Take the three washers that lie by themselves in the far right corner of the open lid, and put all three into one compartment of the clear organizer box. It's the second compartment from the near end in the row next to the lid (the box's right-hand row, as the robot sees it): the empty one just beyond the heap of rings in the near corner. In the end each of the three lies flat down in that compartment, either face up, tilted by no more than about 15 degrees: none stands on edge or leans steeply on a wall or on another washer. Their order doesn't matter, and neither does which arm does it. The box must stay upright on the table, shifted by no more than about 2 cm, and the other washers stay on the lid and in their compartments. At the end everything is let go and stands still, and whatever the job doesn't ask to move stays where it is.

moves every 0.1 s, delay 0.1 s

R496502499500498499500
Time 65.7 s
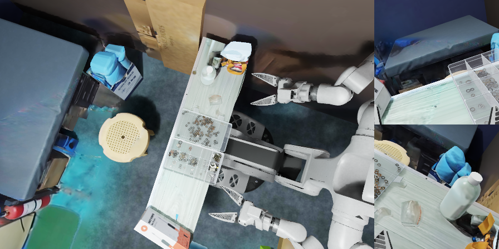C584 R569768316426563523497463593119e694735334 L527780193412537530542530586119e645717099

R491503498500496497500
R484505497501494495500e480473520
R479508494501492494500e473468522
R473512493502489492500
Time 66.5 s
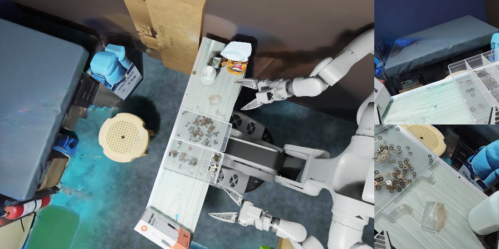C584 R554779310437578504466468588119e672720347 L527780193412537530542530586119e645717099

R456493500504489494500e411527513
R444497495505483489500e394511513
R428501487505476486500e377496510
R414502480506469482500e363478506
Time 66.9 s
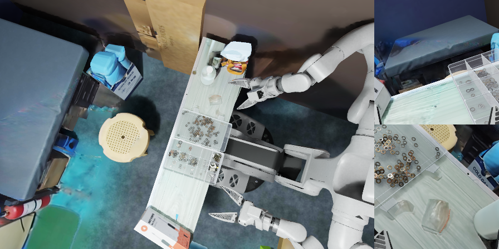C584 R550785311442581501460471587119e662724349 L527780193412537530542530586119e645717099

R404504475508463479500e351463500
R398507474511458475500e342447492
R396509477515455473500e336431482
R397511485519451471500e333419469
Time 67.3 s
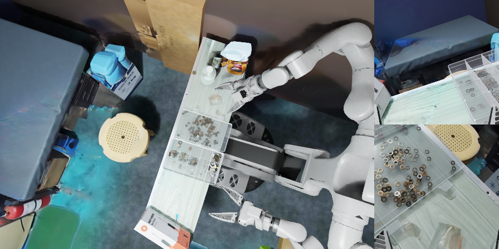C584 R535790304448584485448482583119e645730349 L527780193412537530542530586119e645717099

R403512498524450471500e337413457
R413514514529451472500e345412443
R427513532532455474500e363416434
R439507547533461478500e383428426
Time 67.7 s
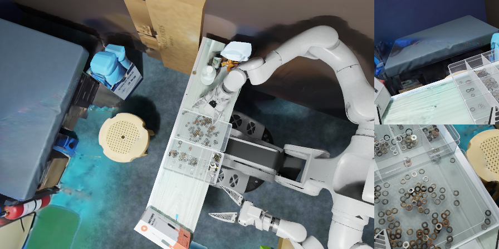C584 R513798288468588466423497564119e615725342 L527780193412537530542530586119e645717099

R452497553529469484500e411444429
R462491546523477489500e434464433
R472487530515485494500e458478450
R481489511508492498500e477489468
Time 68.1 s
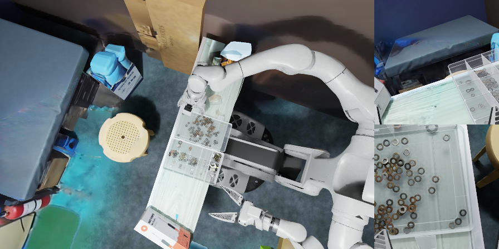C584 R501803297492597479408501539119e590713325 L527780193412537530542530586119e645717099

R491494500503497500500
R498498497
hold
hold
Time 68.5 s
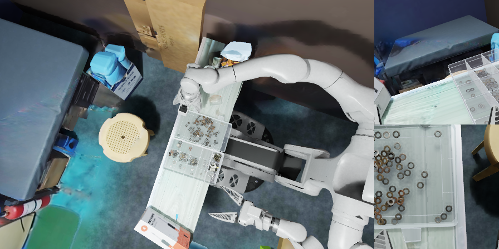C584 R497800300495599486406500533119e584710317 L527780193412537530542530586119e645717099

hold
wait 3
R499502499500500500460
R498504498500500501460
R497508496500500501460
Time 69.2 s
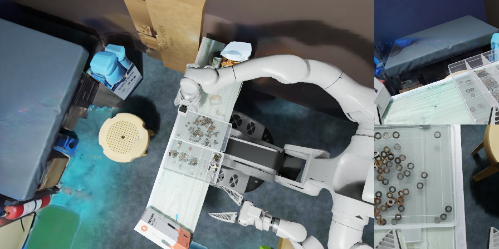C584 R496800299494599486406499533087e584710317 L527780193412537530542530586119e645717099

R497512495500500501460
R495516493500500501460
R493518491500499501473e495506489
R493518490500499501489e495505488
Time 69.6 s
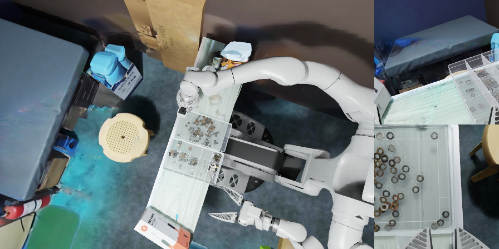C584 R495804298493599486405498533023e583712315 L527780193412537530542530586119e645717099

R492513492
R493510494
R497512495500499501500
R500509496e500502499
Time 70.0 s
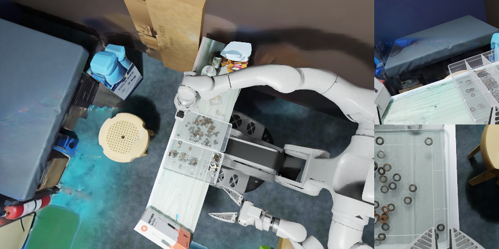C584 R492808295492599486405497532014e582714311 L527780193412537530542530586119e645717099

R501506498
R500502500
hold
hold
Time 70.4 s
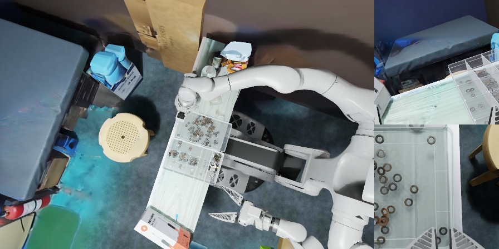C584 R492811294492599486405497531014e582715311 L527780193412537530542530586119e645717099

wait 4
R499502500500500500486
R499504499500500500486
R500508499
R502513498
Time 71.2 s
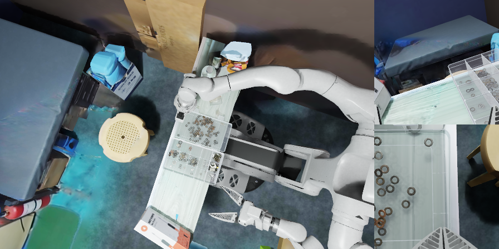C584 R491811294491599486405496531000e582715310 L527780193412537530542530586119e645717099

R502512499
R502509499
R501507500
R501507501
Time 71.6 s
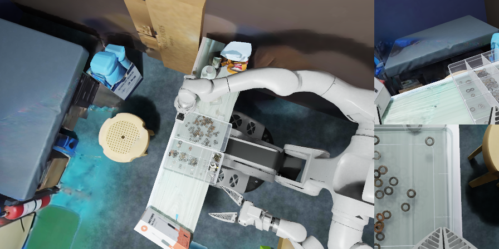C584 R491813293491599486405496531000e581716309 L527780193412537530542530586119e645717099

R501506501
R501505501
R501505501
R502505501
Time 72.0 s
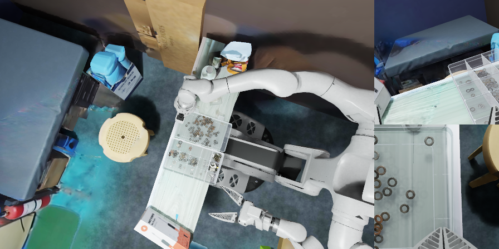C584 R491815293491599485405496531000e581717309 L527780193412537530542530586119e645717099

R502504502e499496500
R503503502e499495501
R503499501
R505501500
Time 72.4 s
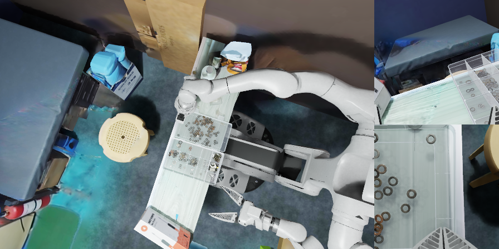C584 R492816293491599485405496531000e581716309 L527780193412537530542530586119e645717099

R507501500500501499500
R508501500
R510501500500500498500
R511501500
